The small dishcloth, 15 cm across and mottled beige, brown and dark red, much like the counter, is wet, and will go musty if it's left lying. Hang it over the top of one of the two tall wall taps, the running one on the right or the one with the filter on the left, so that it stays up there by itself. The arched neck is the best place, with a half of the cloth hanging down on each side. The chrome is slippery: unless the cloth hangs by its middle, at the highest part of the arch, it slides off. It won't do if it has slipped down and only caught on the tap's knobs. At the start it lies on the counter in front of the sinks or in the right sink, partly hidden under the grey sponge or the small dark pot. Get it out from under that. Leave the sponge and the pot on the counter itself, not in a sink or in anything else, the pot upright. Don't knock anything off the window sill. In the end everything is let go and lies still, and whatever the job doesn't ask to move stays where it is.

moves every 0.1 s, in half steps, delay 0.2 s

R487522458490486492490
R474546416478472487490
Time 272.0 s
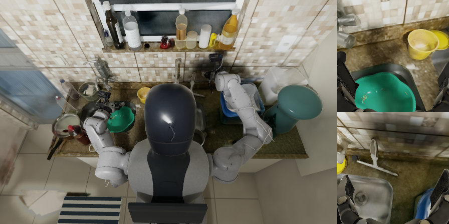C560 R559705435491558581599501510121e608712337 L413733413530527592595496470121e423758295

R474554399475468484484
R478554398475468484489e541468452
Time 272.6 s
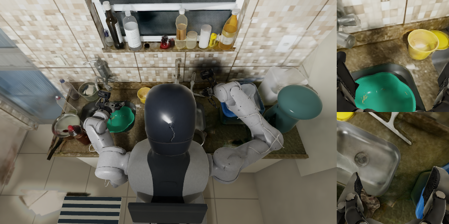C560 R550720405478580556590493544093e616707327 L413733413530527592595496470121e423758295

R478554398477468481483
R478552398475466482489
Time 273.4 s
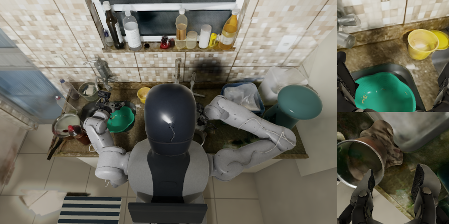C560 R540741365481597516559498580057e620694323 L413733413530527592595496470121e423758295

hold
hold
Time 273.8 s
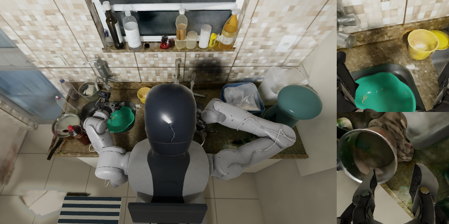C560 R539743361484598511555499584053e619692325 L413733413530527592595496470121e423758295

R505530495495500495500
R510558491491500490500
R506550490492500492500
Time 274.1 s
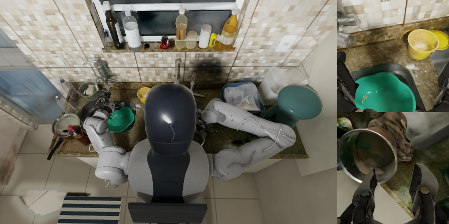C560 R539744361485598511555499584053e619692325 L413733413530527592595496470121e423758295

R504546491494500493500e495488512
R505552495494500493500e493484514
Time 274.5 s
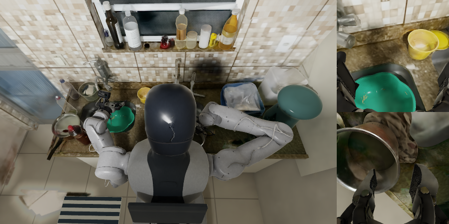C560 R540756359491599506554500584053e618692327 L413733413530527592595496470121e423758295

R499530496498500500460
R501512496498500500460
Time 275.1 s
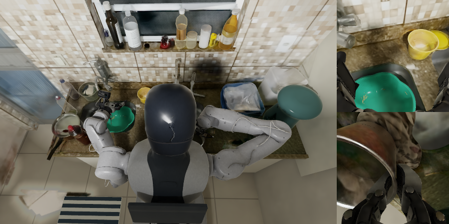C560 R541762358493600506554499584005e617692328 L413733413530527592595496470121e423758295

hold
hold
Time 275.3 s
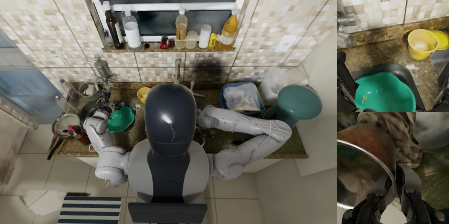C560 R541762358493600506554499584005e617692328 L413733413530527592595496470121e423758295

R500478502
R500460502
R499448504
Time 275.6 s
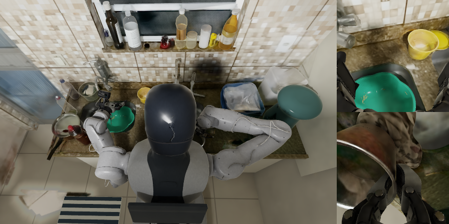C560 R541761358493600505554500584005e617691328 L413733413530527592595496470121e423758295

R499446504e500462498
R499466504e500468498
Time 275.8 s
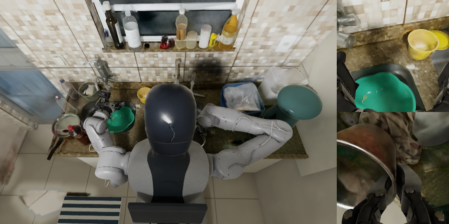C560 R541756358493600505554500584005e617689328 L413733413530527592595496470121e423758295

R500486506
hold
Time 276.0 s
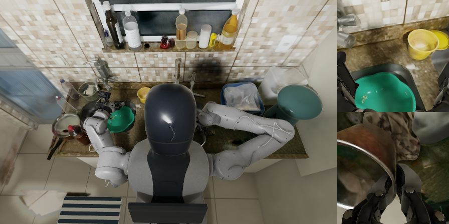C560 R541752359492600505554500584005e617687328 L413733413530527592595496470121e423758295

hold
hold
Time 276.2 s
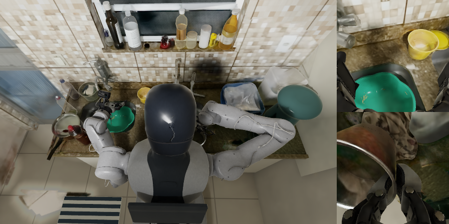C560 R541752359493600506554499584005e617686328 L413733413530527592595496470121e423758295

R529500501500496500496
R560502501500494500496
R577502503500496500496
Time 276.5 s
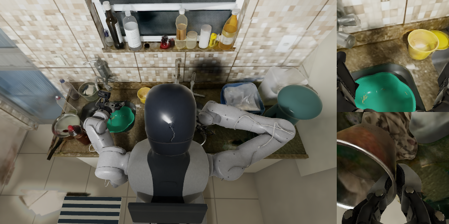C560 R542752359492600506552499585005e619687325 L413733413530527592595496470121e423758295

R550502502
R550502504500500500496
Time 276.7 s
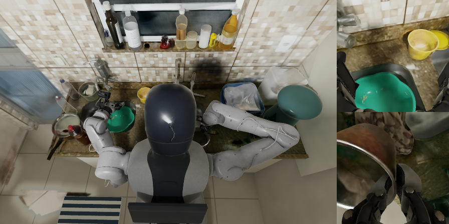C560 R550752359492600505550499587005e621688319 L413733413530527592595496470121e423758295

R563502504500494500496e516506440
R578502505500496500496e517510430
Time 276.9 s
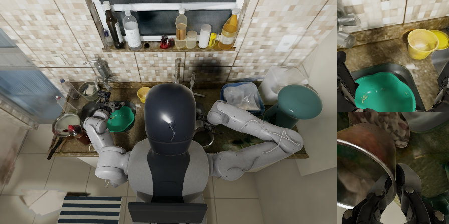C560 R554752359492600505548499588005e623689313 L413733413530527592595496470121e423758295

R551500506
R551502506500500500496
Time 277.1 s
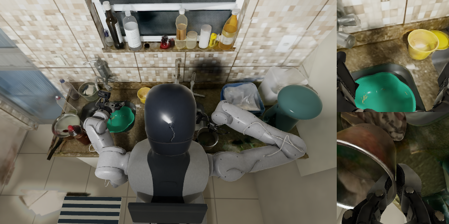C560 R561753359492600505545499589005e625690308 L413733413530527592595496470121e423758295

R559504504500494500496
R565504504
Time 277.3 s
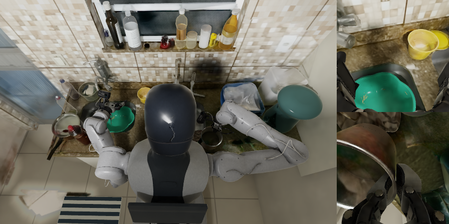C560 R566753360492600505544499590005e626691303 L413733413530527592595496470121e423758295

R544514503500500500496
R530522503
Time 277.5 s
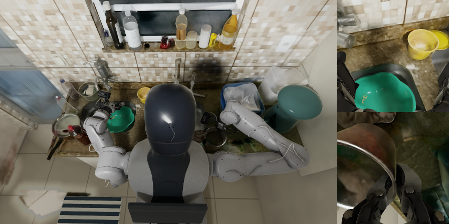C560 R572754360492600505542499591005e626693299 L413733413530527592595496470121e423758295

R520526499
R512518497
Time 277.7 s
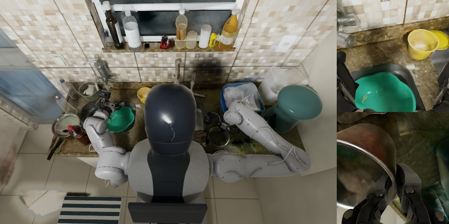C560 R575756361493600505542498591005e626694297 L413733413530527592595496470121e423758295

R505516497
R502516500
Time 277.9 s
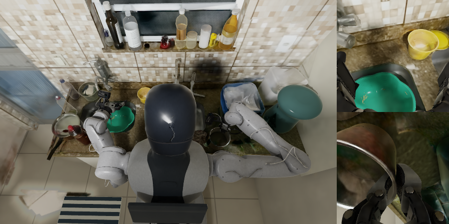C560 R576757361493600505542499591005e626694296 L413733413530527592595496470121e423758295

R502518500
R502518500
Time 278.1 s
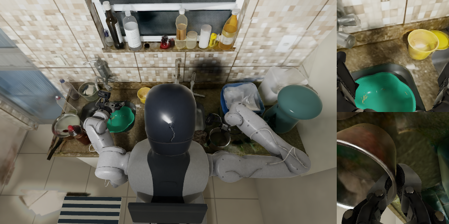C560 R577759360493600505543499591005e626695295 L413733413530527592595496470121e423758295

R501516498
R500516498
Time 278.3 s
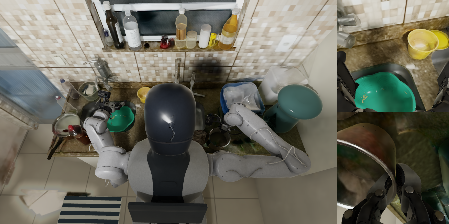C560 R577761361492600505543499590005e626695295 L413733413530527592595496470121e423758295

R500514498
R500508498498498500536
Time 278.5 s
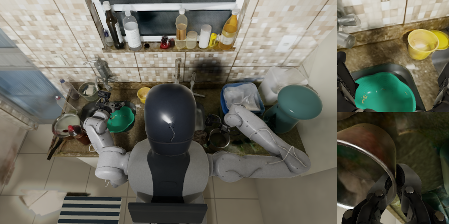C560 R577762361492600505543499590005e626695295 L413733413530527592595496470121e423758295

R501504498498500500536
R501504498498500500527
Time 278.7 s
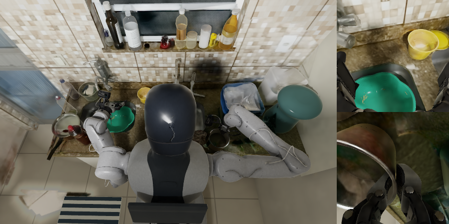C560 R577762361492600505542499591013e626695296 L413733413530527592595496470121e423758295

R501504498498500500508
R501504498
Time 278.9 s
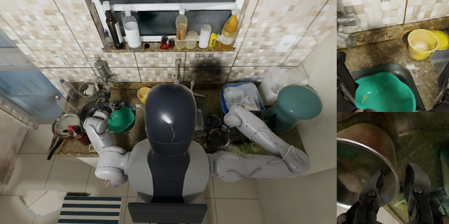C560 R577762361492600505542499591039e626695296 L413733413530527592595496470121e423758295

hold
hold
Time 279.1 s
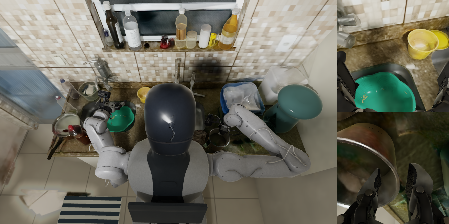C560 R577763361492600504542499591040e626695296 L413733413530527592595496470121e423758295

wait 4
R496460501503500505500
R492420502507500511500
R471432522508496508500
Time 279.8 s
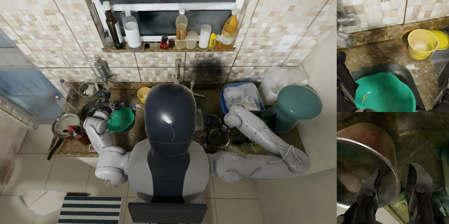C560 R576761359490599503542502591040e626695295 L413733413530527592595496470121e423758295

R446466530507494502500
R448486524502492500500
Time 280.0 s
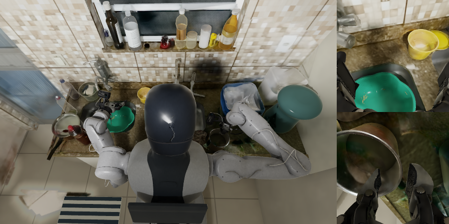C560 R575755360487599505542501591040e626695295 L413733413530527592595496470121e423758295

R448496522502490500496
R441504528501492498500
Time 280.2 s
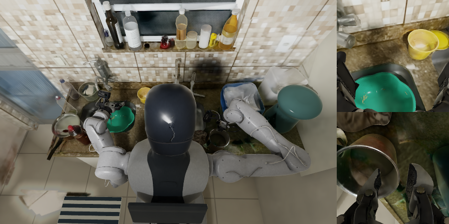C560 R568752363486599506539500592040e626692301 L413733413530527592595496470121e423758295

R433510528499492496500
R455508518500492498500
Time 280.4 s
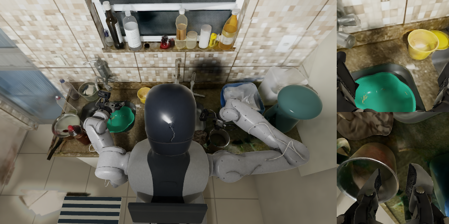C560 R564752366485599507538499593038e625690306 L413733413530527592595496470121e423758295

R460520512500494498500
R452534514499496496500
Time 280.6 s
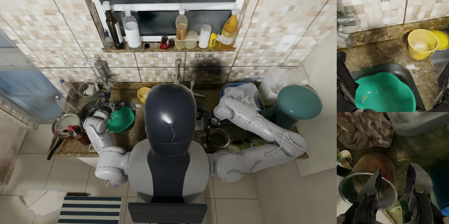C560 R557753368486599506535499594036e623686314 L413733413530527592595496470121e423758295

R447540511497494497500
R467526507
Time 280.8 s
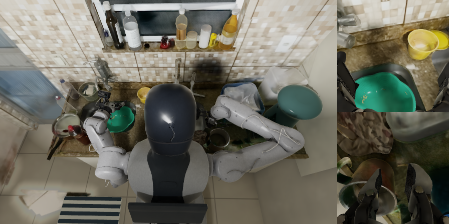C560 R552756370487599506534499594036e621685320 L413733413530527592595496470121e423758295

R478526504e481482532
R481530505499500496500e481482532
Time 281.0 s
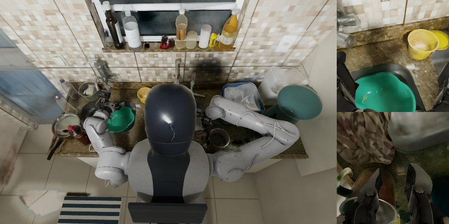C560 R548759371487599505533500595036e619684325 L413733413530527592595496470121e423758295

R485528504
R485522504
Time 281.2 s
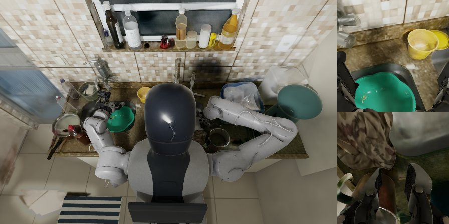C560 R546762371488599504533500594036e617682328 L413733413530527592595496470121e423758295

R488520501
R490516501
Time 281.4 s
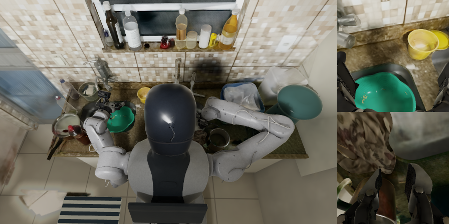C560 R545764372489599504533500594036e615682330 L413733413530527592595496470121e423758295

R492514500
R492512500
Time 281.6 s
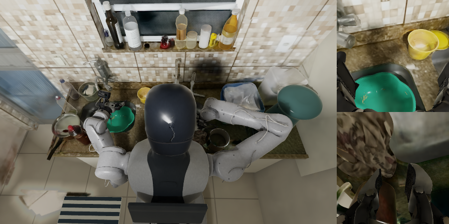C560 R544766372489599504533500594036e615682332 L413733413530527592595496470121e423758295

R492512502500500498500e487490516
R492512502e486488518
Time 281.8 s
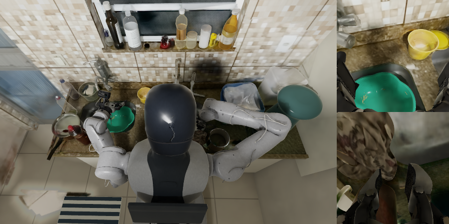C560 R543767372489599504533500594036e614682333 L413733413530527592595496470121e423758295

R497506503
hold
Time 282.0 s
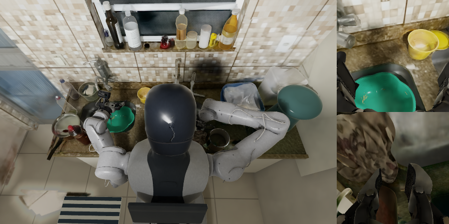C560 R542769372489599504533500594036e613681334 L413733413530527592595496470121e423758295

hold
hold
